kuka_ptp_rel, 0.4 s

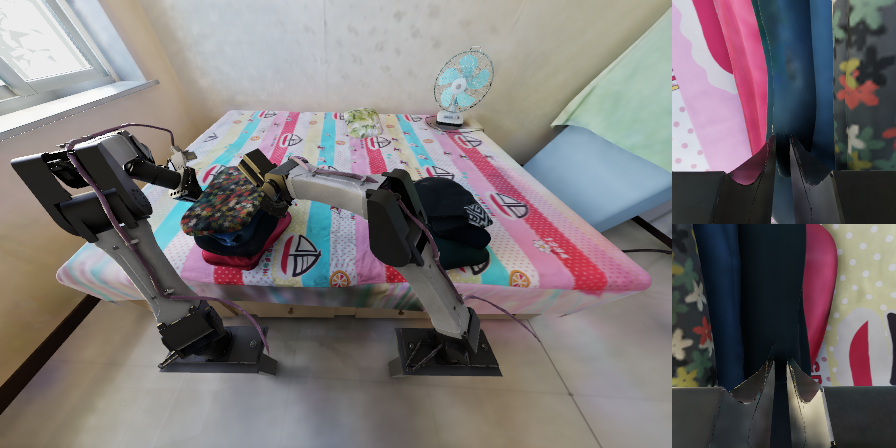R joints 57 134 122 -41 22 70, 353 197 135, 62 27 -73, -18 -86 -47, 9. L joints 34 125 113 -68 39 36, 409 451 134, 47 -44 -76, -19 -90 40, 10. Camera -86 -9 567, 67 1 -75, 1 -100 0

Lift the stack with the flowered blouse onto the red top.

R: PTP_REL {A1 -0.07, A2 -0.70, A3 -1.28, A4 0.87, A5 0.19, A6 0.30}
R: GRIP(40.2)
L: PTP_REL {A1 0.13, A2 0.03, A3 0.16, A4 0.00, A5 0.41, A6 -0.35}
L: GRIP(40.5)
